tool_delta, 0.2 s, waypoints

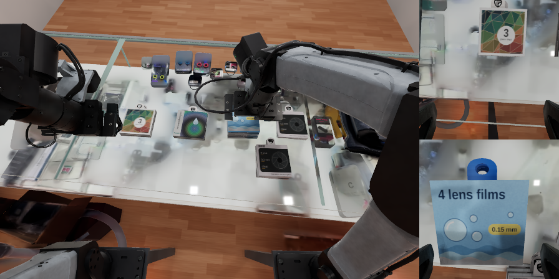R 108 484 321, -3 98 21, 100 3 -1, 98. L -257 396 240, 1 93 36, 100 0 -2, 98. Camera 559, 0 89 46, 100 0 0

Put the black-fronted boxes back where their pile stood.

R413556473499502501501 L500499500501500500501
